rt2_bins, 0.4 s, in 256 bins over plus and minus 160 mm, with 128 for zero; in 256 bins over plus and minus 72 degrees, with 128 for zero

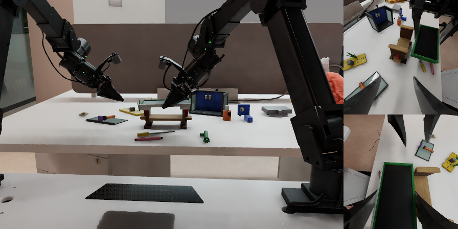R 391 -3 95, -1 69 -72, 100 2 0, 76. L 438 150 101, 24 -74 -63, -94 -33 3, 70. Camera -474 -85 264, 97 8 -23, 8 -100 0

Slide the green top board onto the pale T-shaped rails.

0 130 129 126 128 128 128 152 149 97 107 119 123 109 50
